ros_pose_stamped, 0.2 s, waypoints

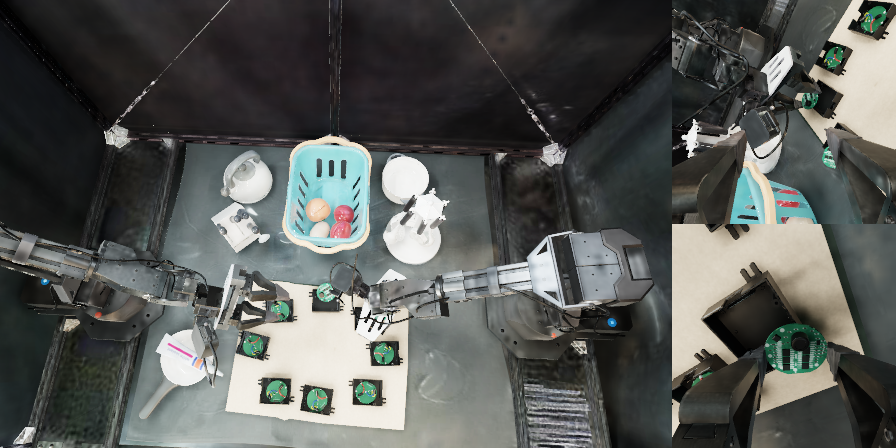R -17 -122 31, 1 0 -100, 89 -46 1, 42. L -38 84 198, -10 -94 -34, -47 34 -81, 57. Camera -149 -20 959, 34 1 -94, 4 -100 1
right_pose: {position: {x: -0.0172, y: -0.1220, z: 0.0306}, orientation: {x: 0.854, y: 0.519, z: 0.005, w: 0.005}}
right_gripper: {position: 0.0422}
left_pose: {position: {x: -0.0383, y: 0.0839, z: 0.1977}, orientation: {x: 0.172, y: -0.799, z: 0.547, w: 0.179}}
left_gripper: {position: 0.0571}

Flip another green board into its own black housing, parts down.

right_pose: {position: {x: -0.0172, y: -0.1218, z: 0.0412}, orientation: {x: 0.854, y: 0.520, z: 0.004, w: 0.004}}
right_gripper: {position: 0.0319}
left_pose: {position: {x: -0.0382, y: 0.0840, z: 0.1977}, orientation: {x: 0.173, y: -0.800, z: 0.547, w: 0.178}}
left_gripper: {position: 0.0566}
